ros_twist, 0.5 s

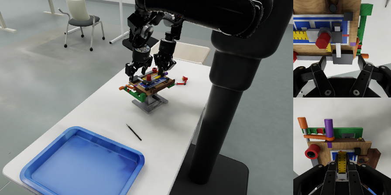R 318 4 160, 6 21 -98, -96 29 0, 17. L 397 104 170, 23 -10 -97, 29 96 -3, 73. Camera -76 807 677, 41 -69 -60, -86 -52 1

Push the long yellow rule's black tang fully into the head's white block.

right_twist: {linear: {x: 0.004, y: -0.001, z: 0.000}, angular: {x: 0.00, y: 0.00, z: 0.00}}
right_gripper: {position: 0.000}
left_twist: {linear: {x: -0.004, y: 0.002, z: 0.019}, angular: {x: 0.00, y: 0.00, z: 0.00}}
left_gripper: {position: 0.074}
